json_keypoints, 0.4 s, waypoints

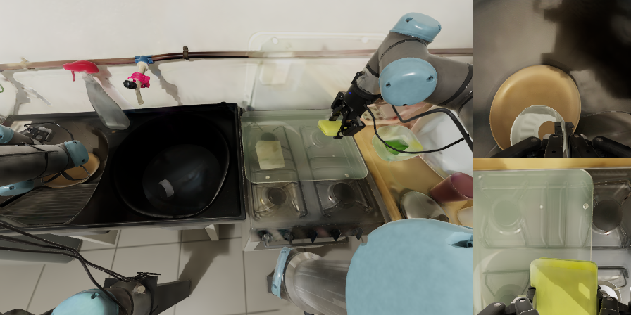R 470 -357 246, -2 8 -100, -100 -2 2, 60. L 500 672 13, 26 17 -95, -24 -94 -23, 6. Camera 77 -2 745, 50 -5 -86, -5 -100 3
{"right": {"points": [472.3, -366.4, 365.5, 509.7, -356.0, 245.1, 429.4, -358.0, 246.8]}, "left": {"points": [468.6, 652.2, 127.4, 497.1, 659.9, 10.3, 503.5, 684.7, 16.5]}}

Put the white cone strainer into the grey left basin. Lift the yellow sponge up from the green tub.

{"right": {"points": [448.8, -220.5, 362.7, 466.8, -181.8, 248.8, 426.6, -182.4, 249.3]}, "left": {"points": [533.4, 666.0, 7.3, 562.6, 677.0, -109.0, 567.5, 696.0, -104.3]}}
